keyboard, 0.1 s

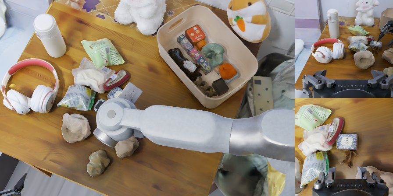R -113 1070 354, -15 92 35, 80 33 -51, 50. L -355 968 173, 24 58 78, 96 0 -29, 102. Camera 1156, 0 94 35, 100 0 0

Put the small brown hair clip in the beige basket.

R> d1 f9 w4 i1 e1 l1 x1
